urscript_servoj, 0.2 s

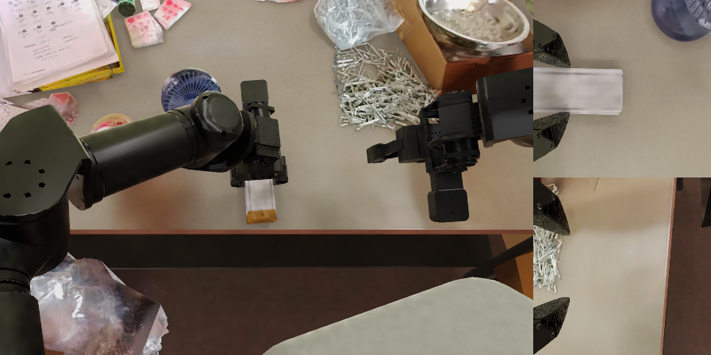R joints -87 -53 94 -99 39 -35 62, 510 -218 121, 34 0 -94, 0 100 0, 77. L joints -89 20 -111 -73 157 26 58, 513 51 43, 17 0 -98, 0 -100 0, 57. Camera 135 64 815, 45 -3 -89, -8 -100 0
servoj([-1.5189, -0.9278, 1.6451, -1.7297, 0.6879, -0.6151, 1.0844]) # right
rq_move(41) # right
servoj([-1.5607, 0.3484, -1.9384, -1.2768, 2.7397, 0.4610, 1.0089]) # left
rq_move(99) # left

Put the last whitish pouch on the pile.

servoj([-1.5457, 0.3364, -1.9454, -1.2586, 2.7285, 0.4568, 0.9968]) # left
rq_move(143) # left
